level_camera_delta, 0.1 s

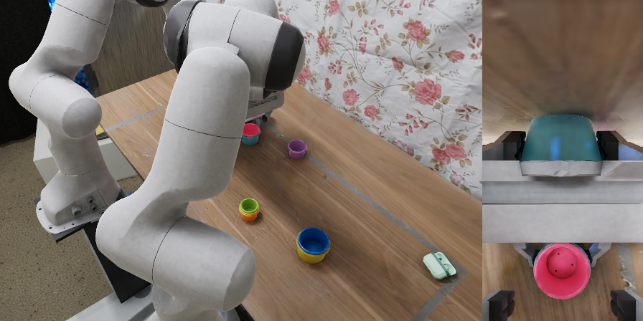R 35 753 926, 0 100 0, 87 0 49, 78. L 22 818 948, 40 58 -72, 87 0 49, 57. Camera 837, 0 70 71, 100 0 0

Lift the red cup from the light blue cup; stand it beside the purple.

R496508507500500500500 L500500500500500500496
